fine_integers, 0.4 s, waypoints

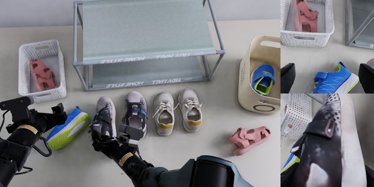R 231 127 56, 65 60 -48, 2 -64 -77, 71. L 280 290 160, 74 2 -68, 17 -97 16, 87. Camera 9 8 855, 43 0 -90, 0 -100 0
23086,12684,5636,-21441,3514,-7943,7069,28019,29038,16004,27875,3337,12294,8699

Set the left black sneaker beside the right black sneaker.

23430,13237,5392,-21053,3324,-8127,3025,28023,29023,16022,27865,3328,12306,8818
